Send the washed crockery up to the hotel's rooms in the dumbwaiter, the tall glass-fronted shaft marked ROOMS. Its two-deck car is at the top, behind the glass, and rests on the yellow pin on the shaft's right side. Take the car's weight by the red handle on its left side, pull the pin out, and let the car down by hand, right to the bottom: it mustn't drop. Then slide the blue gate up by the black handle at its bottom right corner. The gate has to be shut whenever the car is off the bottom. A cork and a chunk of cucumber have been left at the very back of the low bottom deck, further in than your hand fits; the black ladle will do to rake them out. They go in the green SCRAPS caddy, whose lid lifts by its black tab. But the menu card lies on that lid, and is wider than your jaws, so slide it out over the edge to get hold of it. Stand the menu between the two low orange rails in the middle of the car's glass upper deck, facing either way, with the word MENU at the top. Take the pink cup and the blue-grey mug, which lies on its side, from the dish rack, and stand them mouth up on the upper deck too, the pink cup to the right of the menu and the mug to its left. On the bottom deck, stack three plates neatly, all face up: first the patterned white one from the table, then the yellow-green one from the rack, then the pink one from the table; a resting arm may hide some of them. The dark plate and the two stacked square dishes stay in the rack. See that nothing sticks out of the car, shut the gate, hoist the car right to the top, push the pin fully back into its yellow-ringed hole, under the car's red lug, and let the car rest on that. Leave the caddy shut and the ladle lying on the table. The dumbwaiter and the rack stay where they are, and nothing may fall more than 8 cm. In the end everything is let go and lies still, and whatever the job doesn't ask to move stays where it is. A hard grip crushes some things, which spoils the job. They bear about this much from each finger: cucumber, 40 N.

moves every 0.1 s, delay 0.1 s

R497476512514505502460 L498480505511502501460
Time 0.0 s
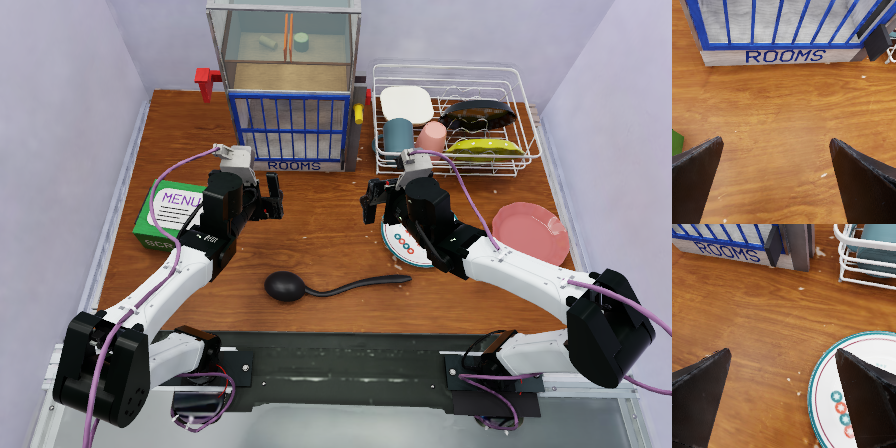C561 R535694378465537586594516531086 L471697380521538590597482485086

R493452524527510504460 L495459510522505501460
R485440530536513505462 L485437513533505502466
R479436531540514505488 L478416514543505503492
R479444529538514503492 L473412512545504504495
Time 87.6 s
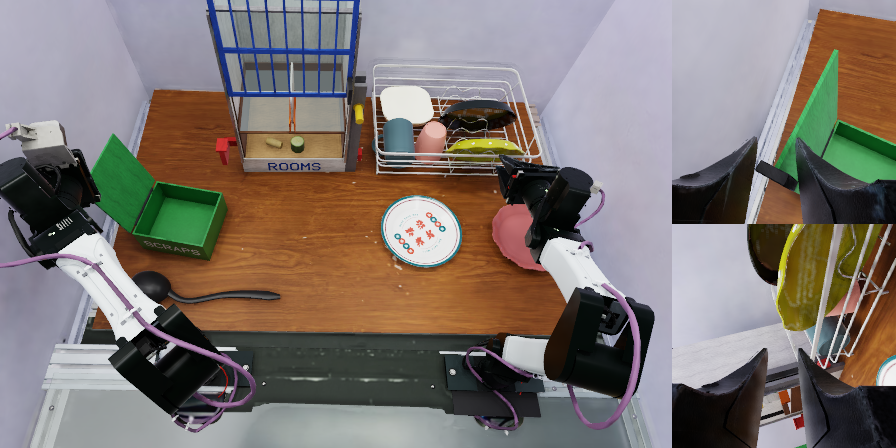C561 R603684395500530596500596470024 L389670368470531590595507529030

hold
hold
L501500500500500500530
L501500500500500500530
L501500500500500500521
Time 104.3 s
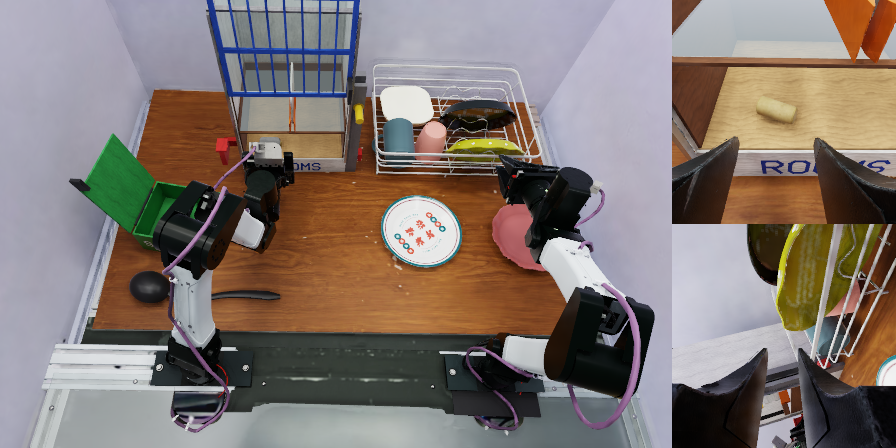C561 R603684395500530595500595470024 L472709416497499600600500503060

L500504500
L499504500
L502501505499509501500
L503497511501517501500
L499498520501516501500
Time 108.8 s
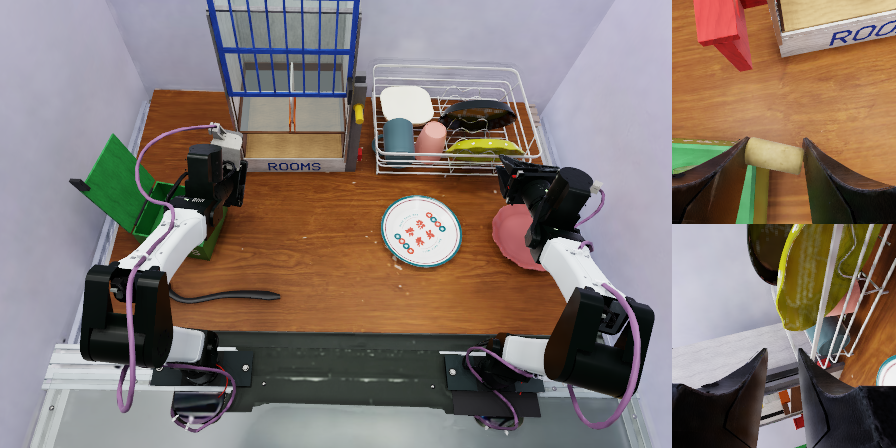C561 R603684395500530595500595470024 L449706389504560580598511486042

L460499445465505502490
L459500449466505500490
L455508463470503498490
L453513476474502497490
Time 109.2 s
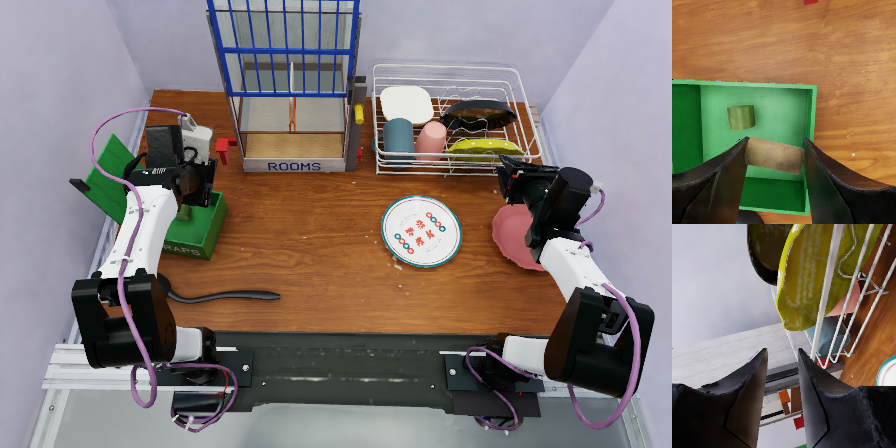C561 R603684395500530595500595470024 L431701378501581558598509485042

L464529483481502497490
L476539487486503497490
L494547485490504497490
L504553485492505497490
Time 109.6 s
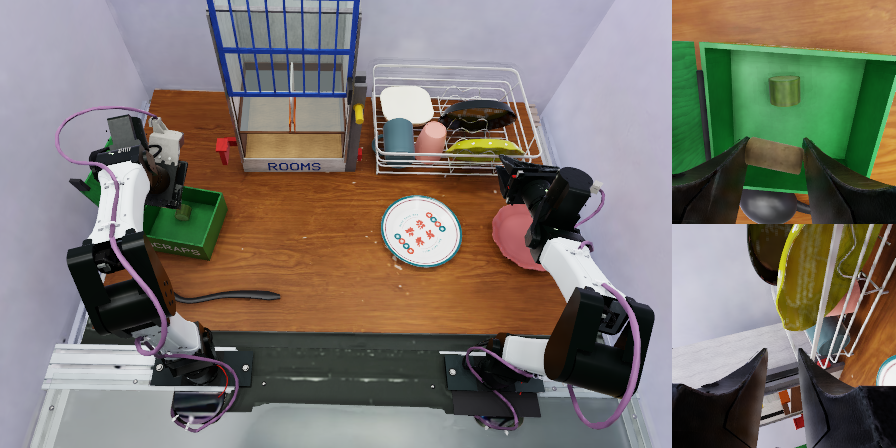C561 R603684395500530595500595470024 L419708376501589545599505487042

L508550484494504497490
L508542486495503498490
L505524492498502499490
L504512496
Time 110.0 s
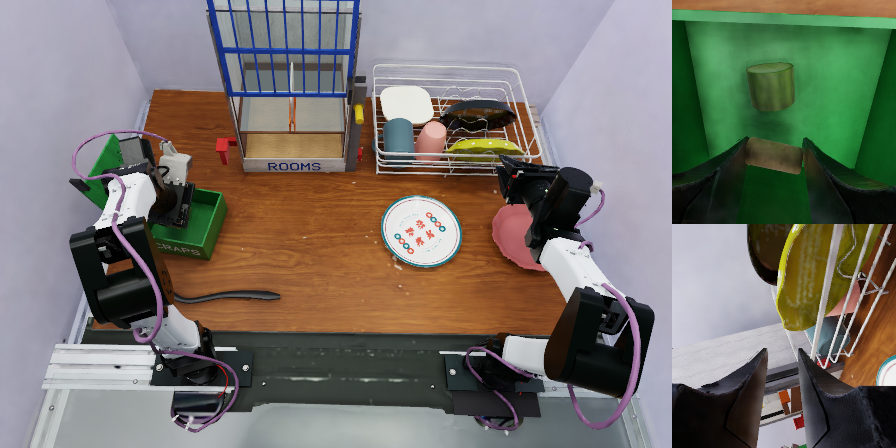C561 R603684395500530595500595470024 L420722372505593538599501484042

L503506497
L503505495
L504506493
L505506492
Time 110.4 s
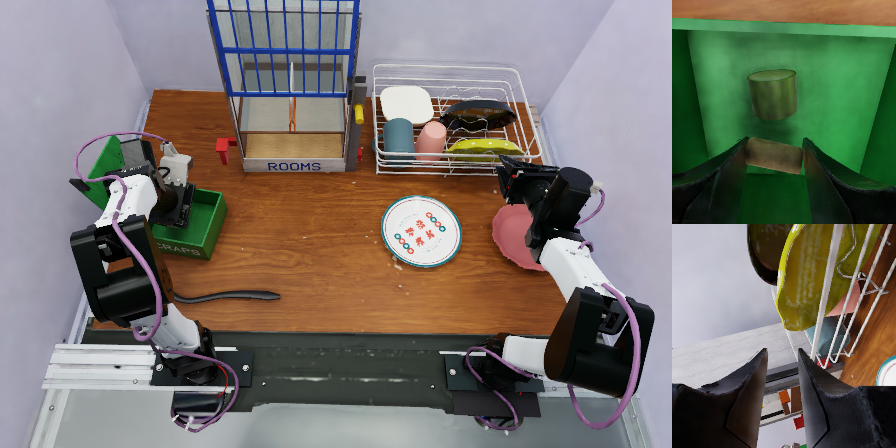C561 R603684395500530595500595470024 L420723373504592539599502484042

L504505492
L503503495
L502500498
L502499499
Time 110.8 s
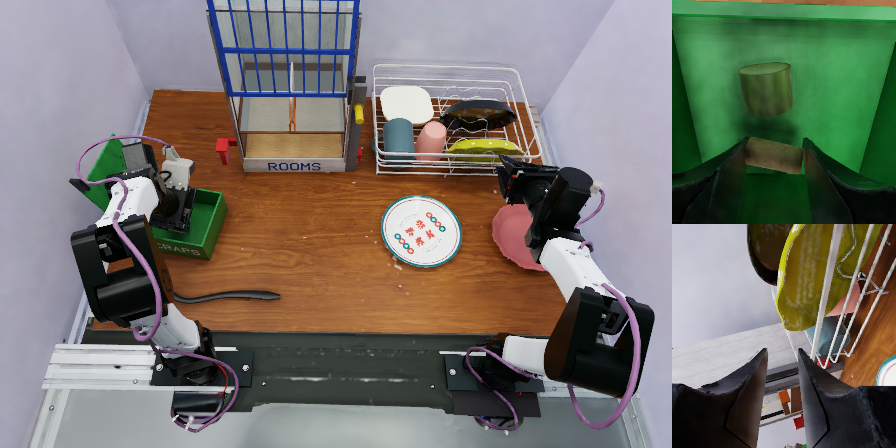C561 R603684395500530595500595470024 L421725371505593537599501483042

L501499499
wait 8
L500499499500500500515
L500499500500500500515
L500499500500500500514
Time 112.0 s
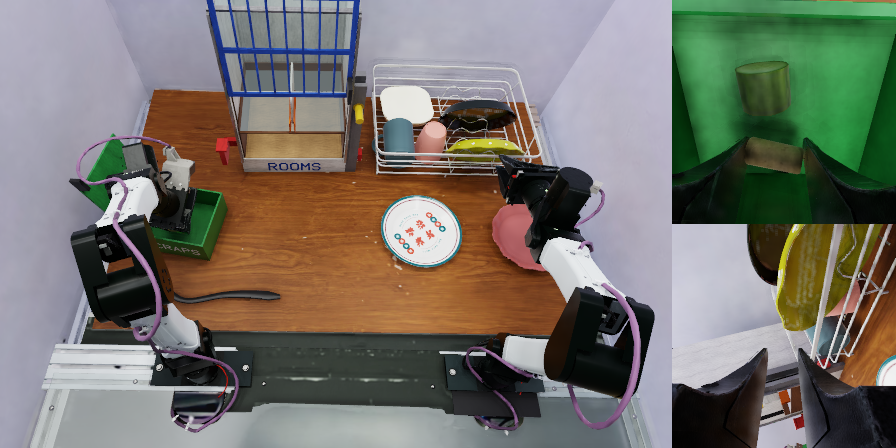C561 R603684395500530595500595470024 L421725371506593537599501483048

hold
hold
hold
hold
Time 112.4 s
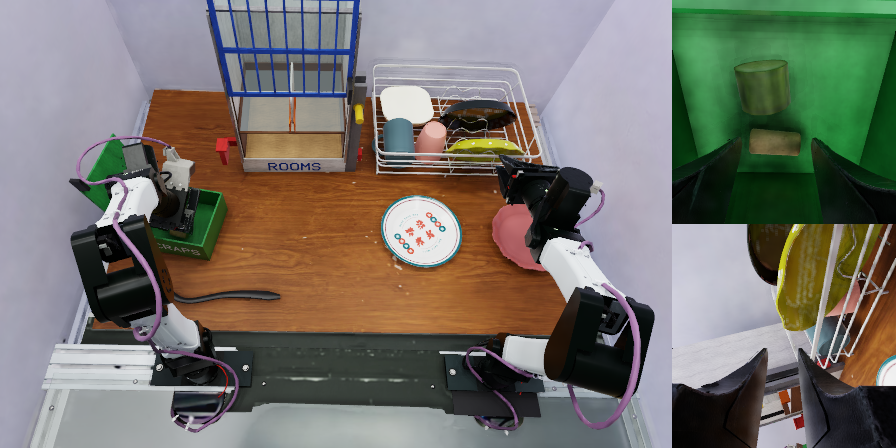C561 R603684395500530595500595470024 L421725371506593537599500483056

L503488493497500498500
L507477484493500497500
L505452491499499497500
L500430504508498498500
L495421499518493497500
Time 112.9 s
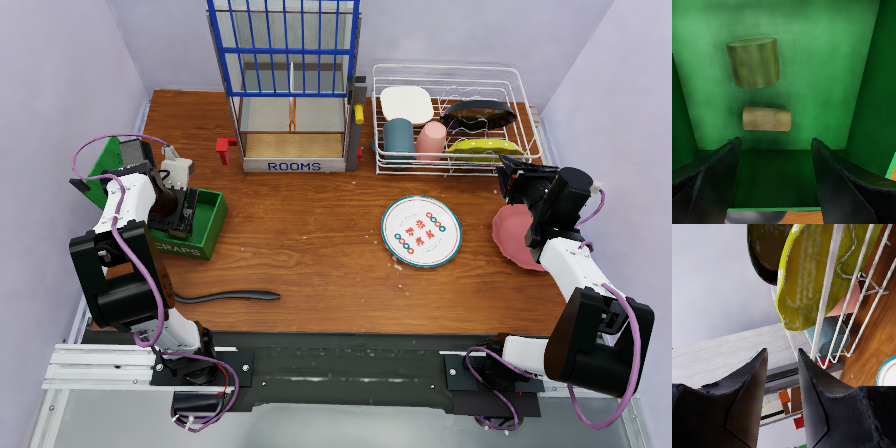C561 R603684395500530595500595470024 L422715368507593536598499483056

L491422487523489496500
L488430470526485494500
L487435466529484493500
L482438468531485494500
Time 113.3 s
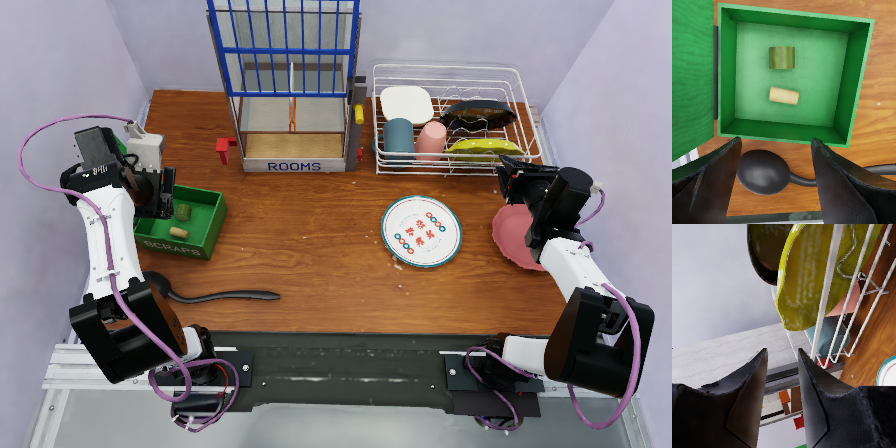C561 R603684395500530595500595470024 L417689362501578563600502496056

L477438473532486496500
L461433482533485502500
L449429489534484507500
L441437499531485510500
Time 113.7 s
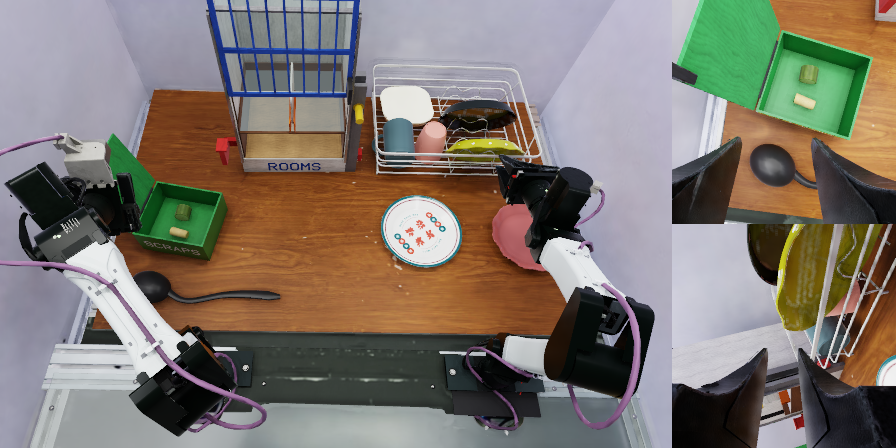C561 R603684395500530595500595470024 L407671351484555582598502518056

L437444506527485512500
L456467518519493508500
L473488527512499503500
L485500525507502500500
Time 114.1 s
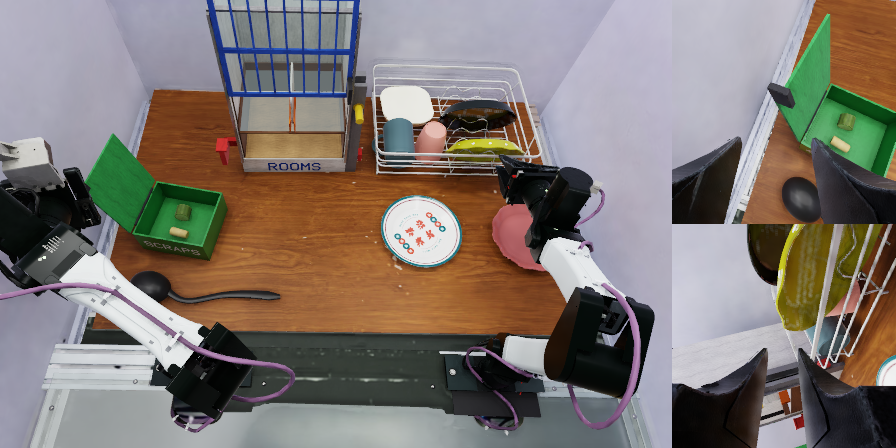C561 R603684395500530595500595470024 L393660351469536588595505531056

L490504519504501499500
L492501512
L493498509
L493499508
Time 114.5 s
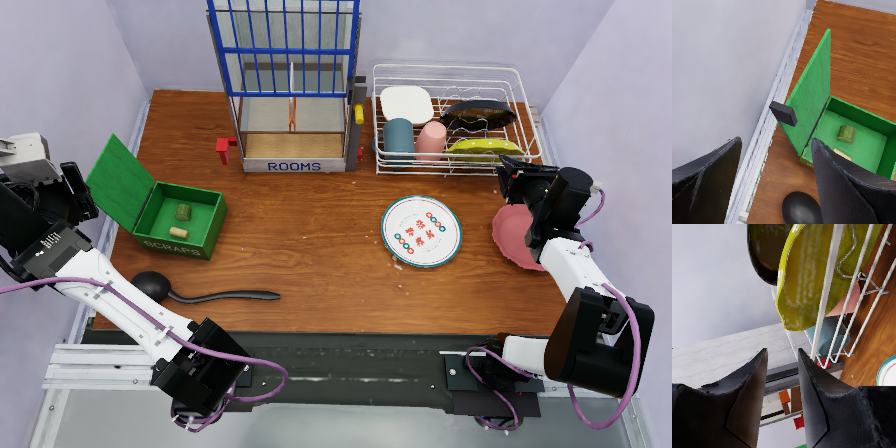C561 R603684395500530595500595470024 L392661354471534589595504530056

L494500508
L494501507
L495502505
L497502502
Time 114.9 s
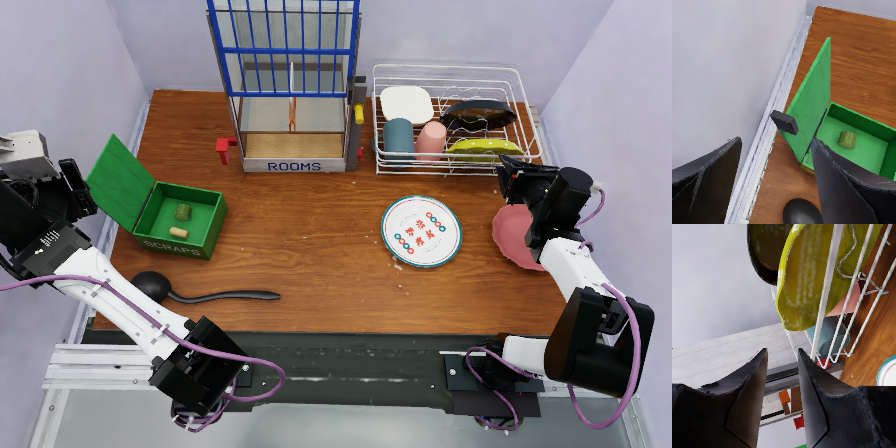C561 R603684395500530595500595470024 L391661356471533590595503529056

hold
hold
hold
hold
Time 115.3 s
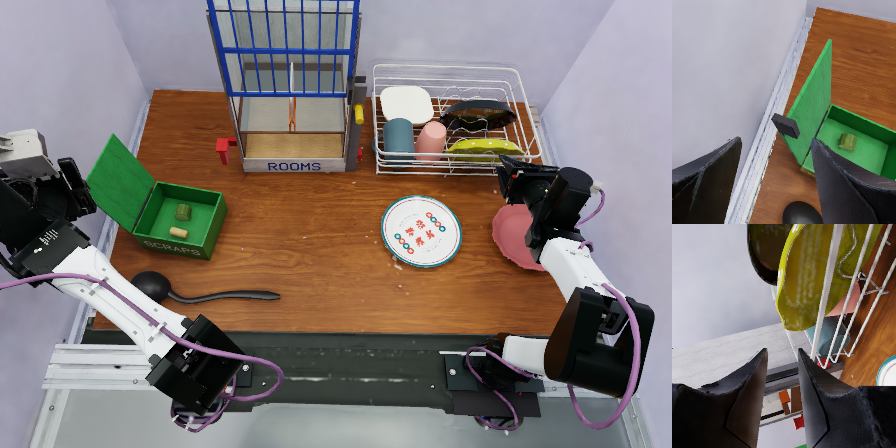C561 R603684395500530595500595470024 L391661356471532590595503530056

hold
hold
hold
hold
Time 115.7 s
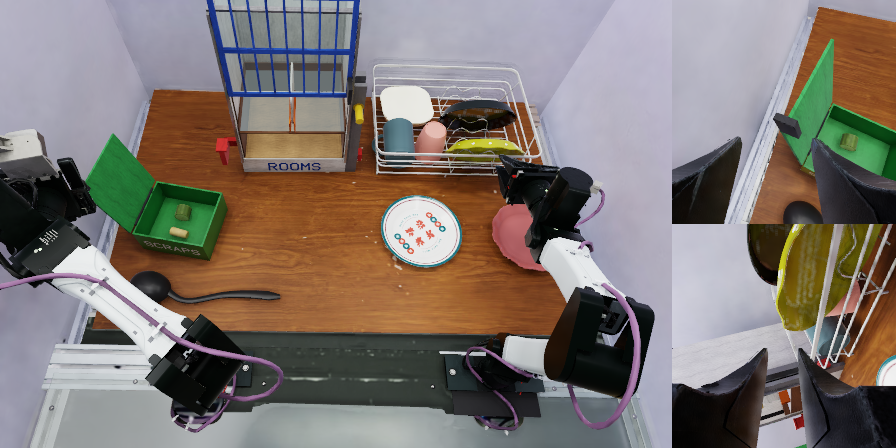C561 R603684395500530596500596470024 L390661356470533590595504530056

L497500503501499502500
L493499507502497505500
L493506515502498506500
L494509520503498506500
L494512523502499504500
L492512524502499502500
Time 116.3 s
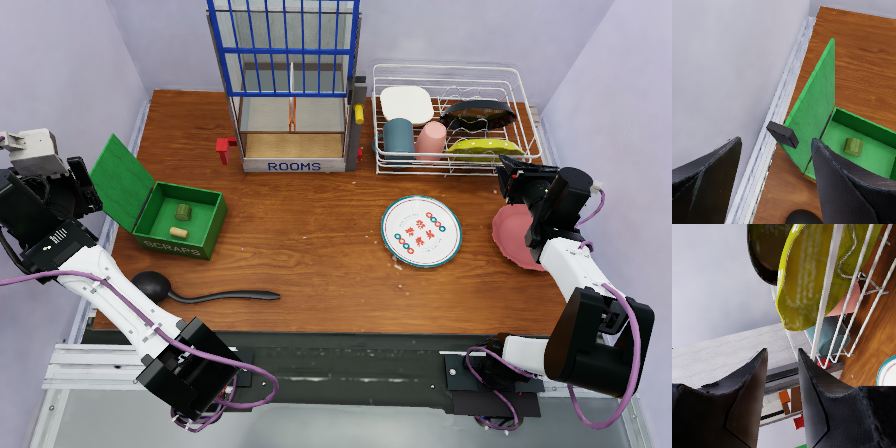C561 R603684395500530596500596470024 L391666361470532590595507530056

L490508521501499501500
L491506517
L493501510
L495497506
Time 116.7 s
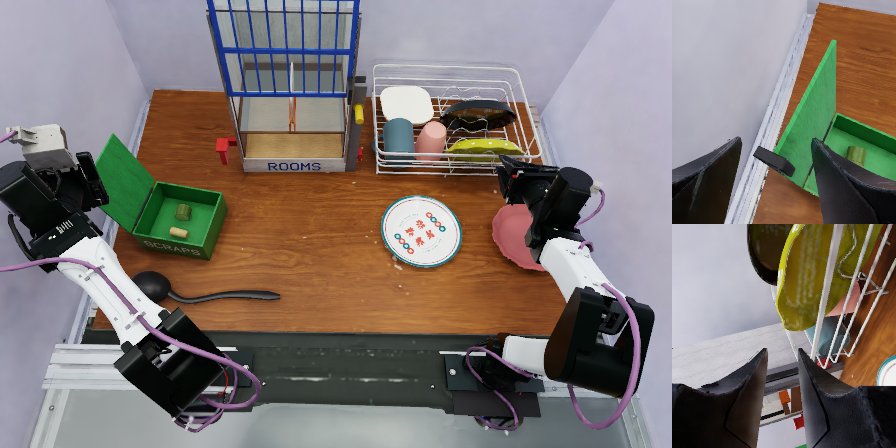C561 R603684395500530595500596470024 L390671367470533590595506529056

L495496503
L496496502
L497497502
L498498501
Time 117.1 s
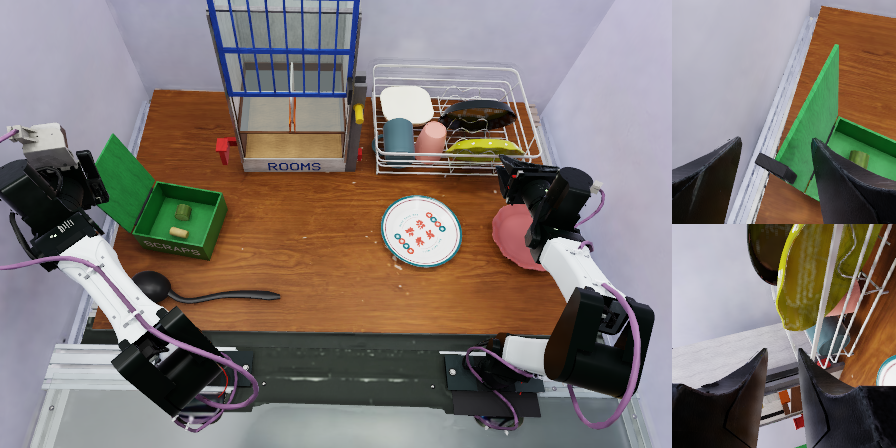C561 R603684395500530595500596470024 L389670367469532590595507530056

L498498501
hold
hold
hold
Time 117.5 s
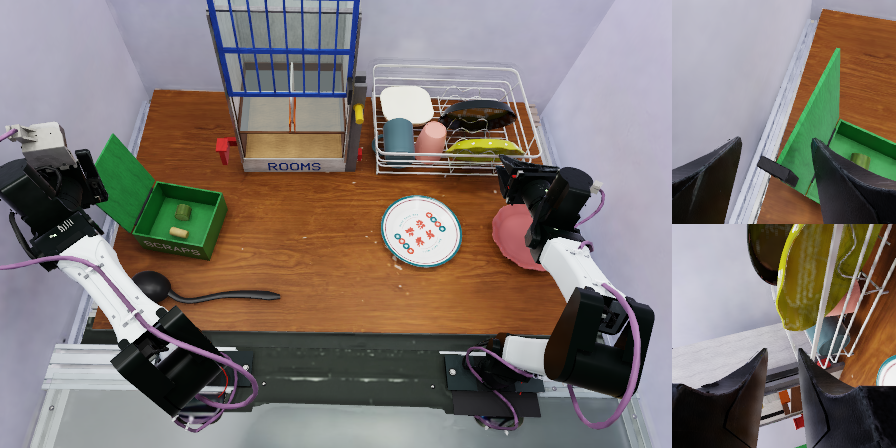C561 R603684395500530596500596470024 L389670368469531590595507530056

hold
L500500500500500499474
L500500500500500499474
L500500500500501500481
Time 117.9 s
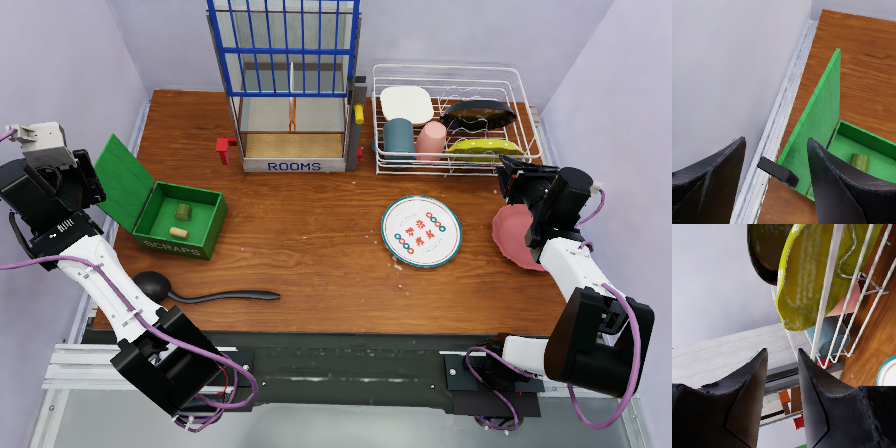C561 R603684395500530596500596470024 L389670368469531590595507530031

hold
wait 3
L507495500502504505500
L513491501504508510500
L526491498506512516500
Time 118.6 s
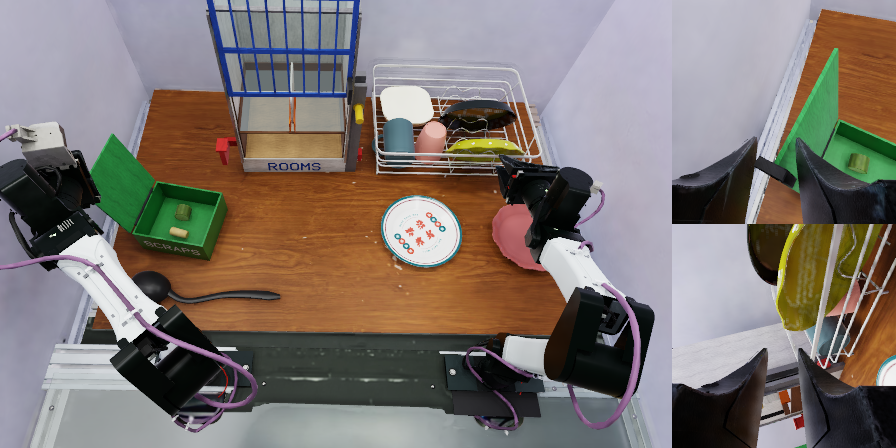C561 R603684395500530596500596470024 L389670368470530590595508529030

L538490496507516521500
L551493494507520526500
L557496494506523528500
L561507493503524531500
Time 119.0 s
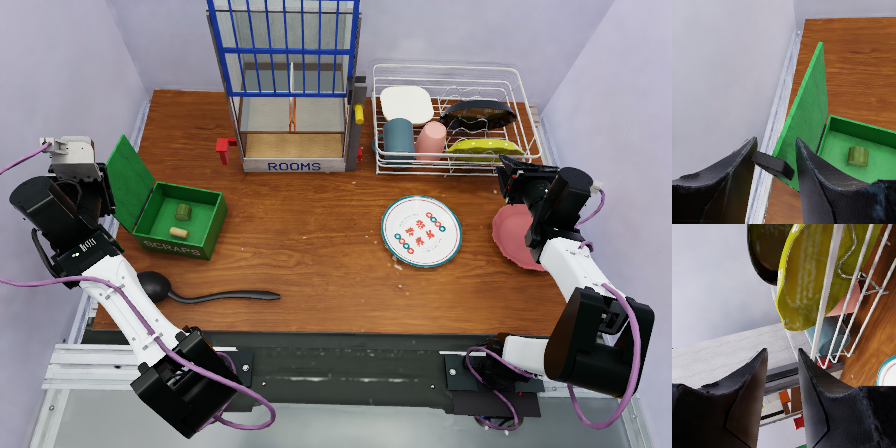C561 R603684395500530596500596470024 L401670365479520596596525515030

L562517492501525533500
L561528491497525536500
L557535490495524538500
L550542491492522541500
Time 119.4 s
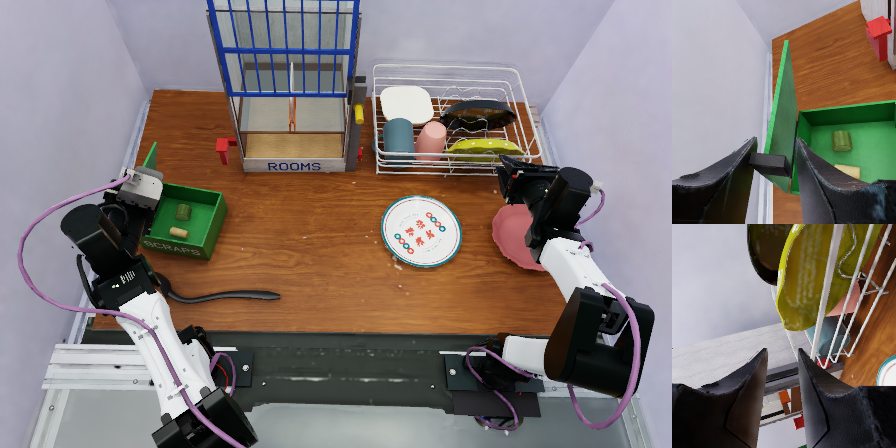C561 R603684395500530596500596470024 L418674363497515599586551495030

L544549491489519543500
L535555492486516544500
L528559492485514544500
L519560493484510543500
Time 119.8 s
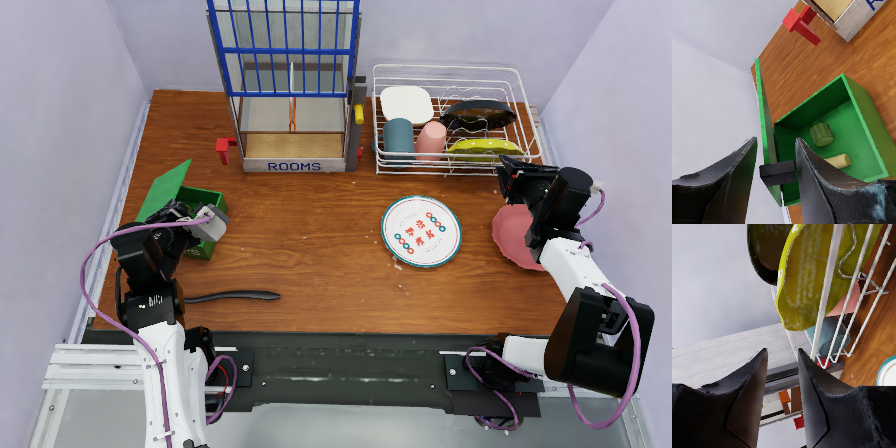C561 R603684395500530596500596470024 L436686361516523596555578472030

L514559493485508541500
L507554495486506537500
L501549496487503534500
L496545497487501530500
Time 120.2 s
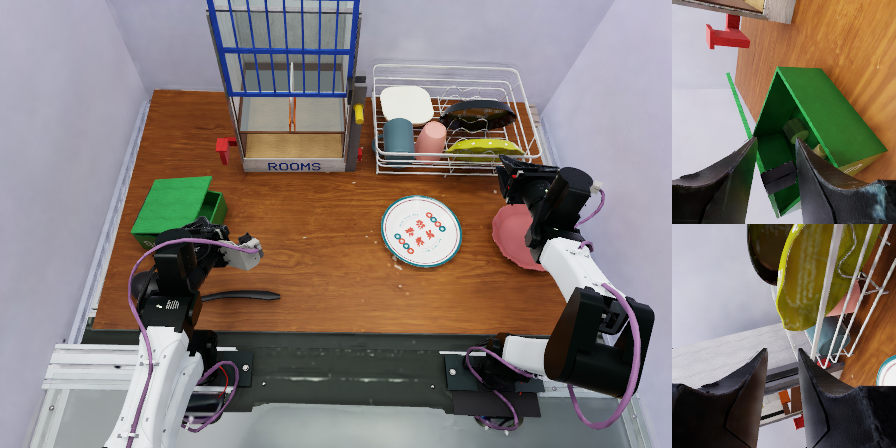C561 R603684395500530596500596470024 L444703360519542589520587455030

L496540497489501526500
L496530498492501521500
L497524498494501516500
L497512499498500511500
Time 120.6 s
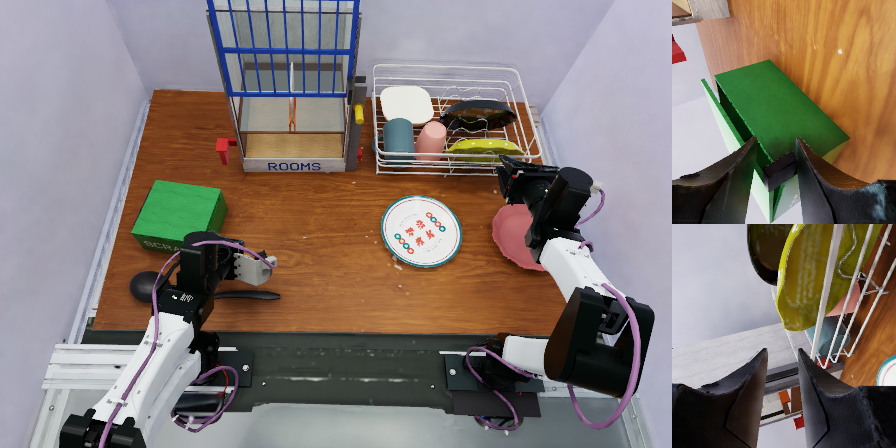C561 R603684395500530596500596470024 L445716358512558580497581442030

L496505500500500507500
L496500501502499504500
L496500500501499503500
L496501500
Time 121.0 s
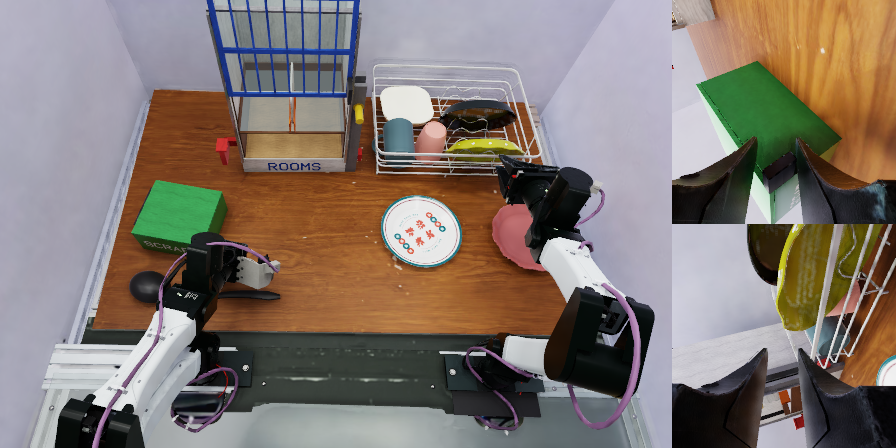C561 R603684395500530596500596470024 L445719358510561579492580440030

L496501499
L497501499
L498501499
hold
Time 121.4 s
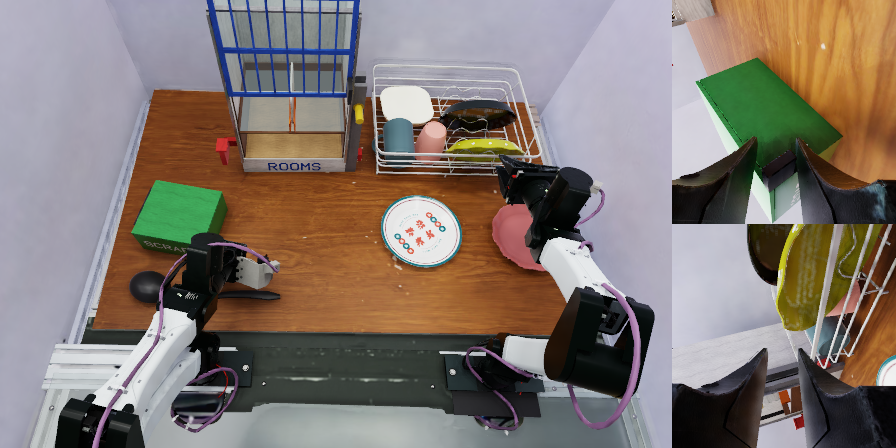C561 R603684395500530596500596470024 L444719358507560579491580440030

hold
hold
hold
hold
R501500503500501500512 L501500500500501500512
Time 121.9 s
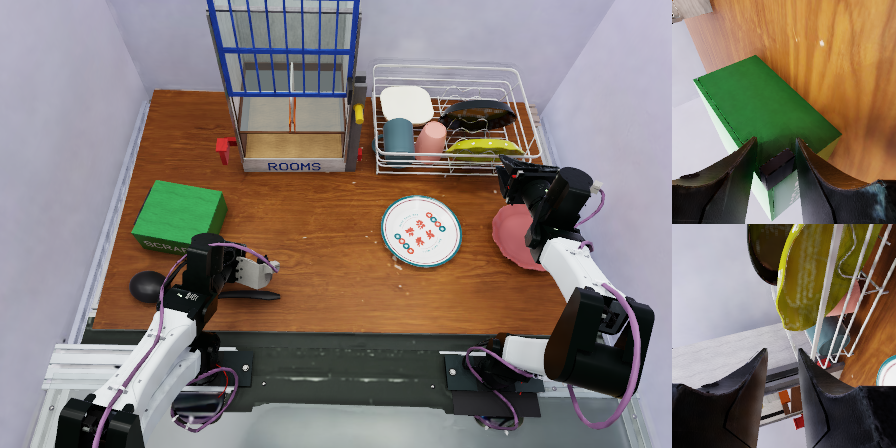C561 R603684395500530596500596470024 L444719358507561579491580440030

R501500507501501499512 L501500500500500500512
R501500506501501499509 L501500500500500500509
R501499506
R502495504
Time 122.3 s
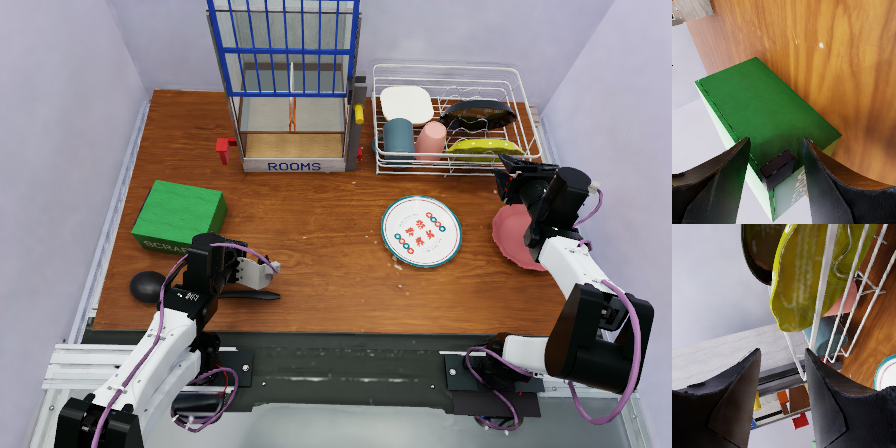C561 R603686396500531595500595469036 L445719358507561579490580440042

R502493504
R502494504 L498500496499496500500
R502494504 L498501492499492500500
R502494503 L507498489499492499500
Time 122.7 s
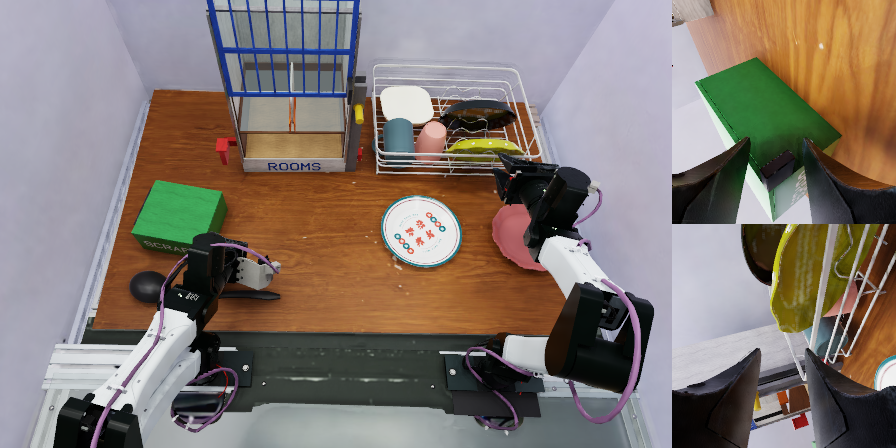C561 R603685396500530595500595470036 L445719358507560579490580440042

R502495503 L514496487499493499500
R501496507 L524491489501496497500
R500496512501501501500 L530484494504498495500
R499500517 L546479500506504493500
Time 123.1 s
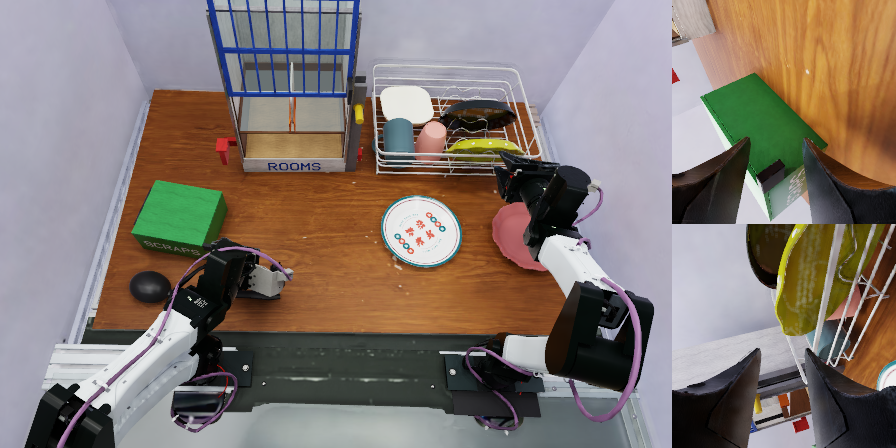C561 R603685397501529596501596471036 L453719354509560579489580441042

R498502520 L559477505507510492500
R499504520 L573481508506516492500
R499503520 L580481511507519491500
R500502518 L585479512508521490500
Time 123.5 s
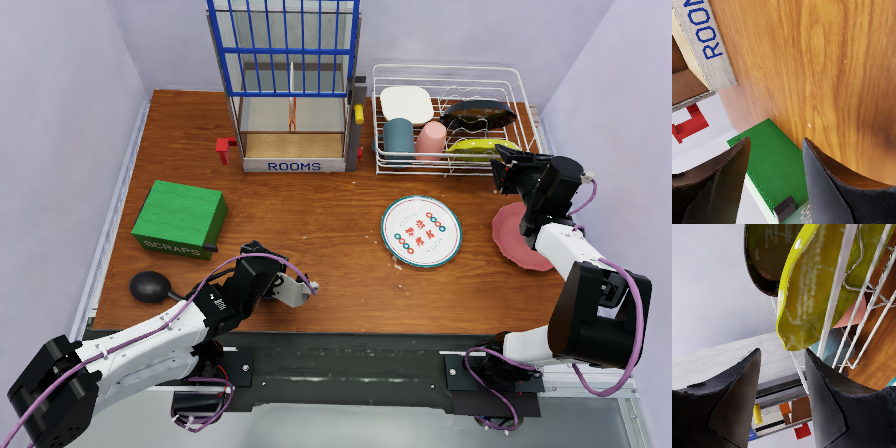C561 R602686403501530595500595470036 L471718353523559577481580444042

R501501518 L590477513508523489500
R501502517 L593475512509525489500
R501503517 L597475511509527489500
R500503514 L597477509509529490500
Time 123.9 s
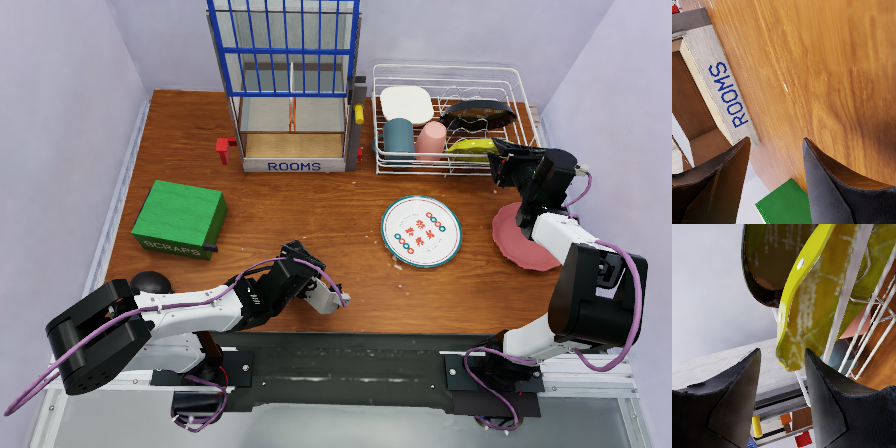C561 R602688409501530595500595470036 L494719354540558571470582451042

R500502511500500500500 L597478507508530490500
R500500506 L595480507508529491500
R500498503 L593481507508528491500
L580483507507523492500
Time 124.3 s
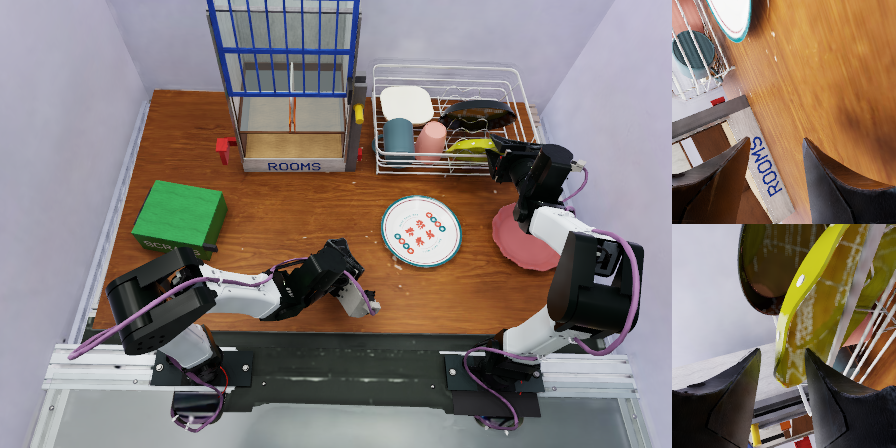C561 R602689412501530595500595470036 L519720357559554560462584462042

L566485506506518493500
L544484504505512494500
L528485502504509495500
L517486500503506496500
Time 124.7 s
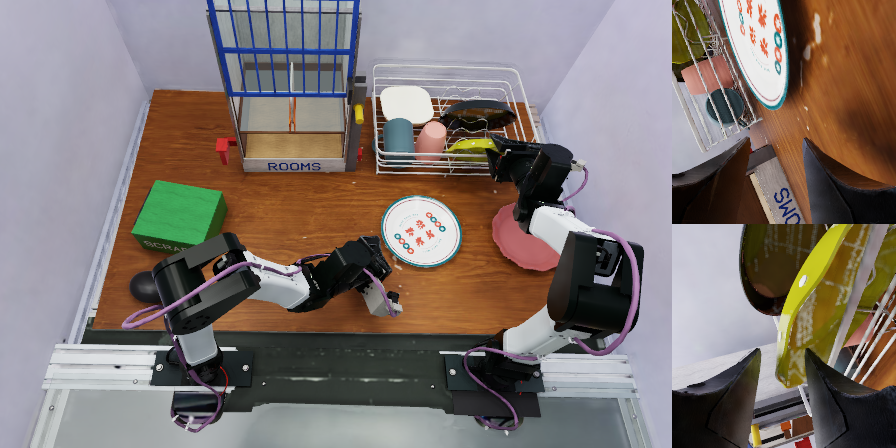C561 R602689412502530596500596470036 L535720358569550552460587471042

L513487501502504496500
L512488501501503497500
L511489501501503497500
L510490501501503497500
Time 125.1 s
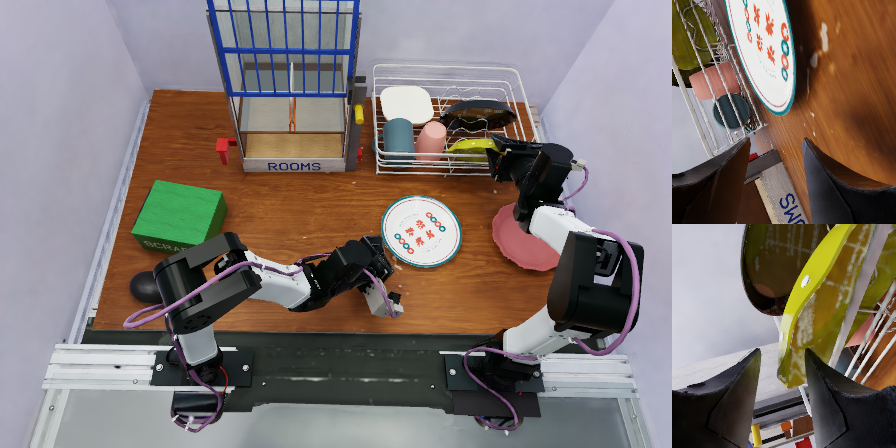C561 R602688413502529596500596471036 L537718358572547551461588473042

L506494500
L503498500
hold
hold
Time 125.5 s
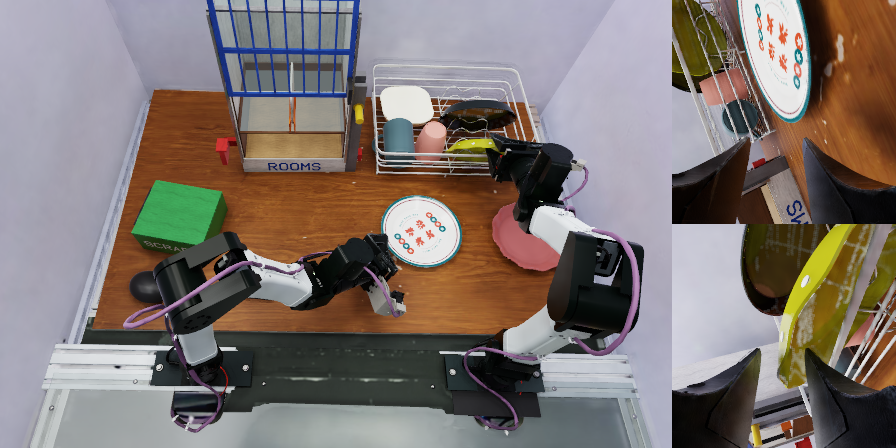C561 R602688413502529596500596471036 L539716358574546549462589475042

hold
L499501501
hold
hold
L499501501
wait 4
L498506500500499501488
L497513499499499503488
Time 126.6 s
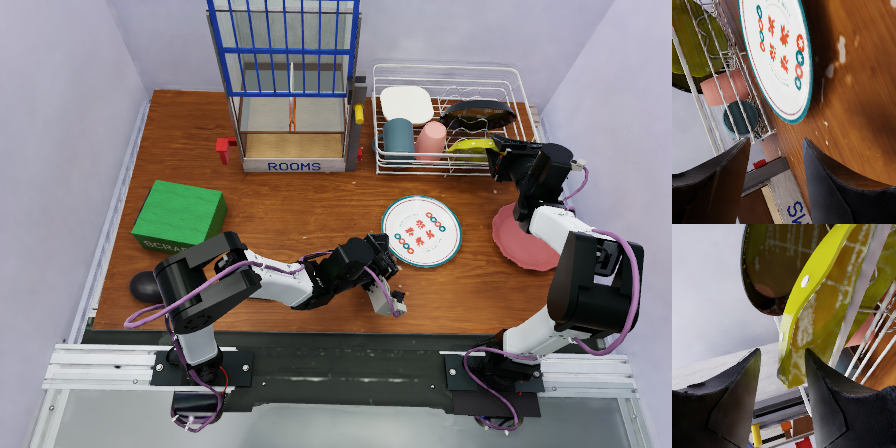C561 R602688413501529596500596471036 L539716358574546549462589475039

L497512498499499503491
L497509498
L497504499
L497503499
